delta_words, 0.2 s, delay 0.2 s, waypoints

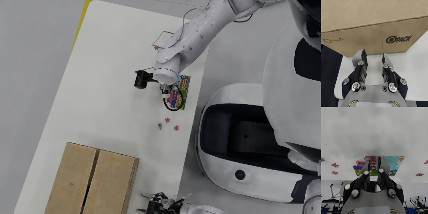R 26 948 307, 0 100 -2, 21 2 98, 19. L -63 855 -128, -90 38 20, 26 11 96, 41. Camera 968, 0 97 23, 100 0 0

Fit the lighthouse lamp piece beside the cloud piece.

R left 2 down 2 near 2 tipaway 0 close 19 L right 1 away 1 tipaway 0 open 1
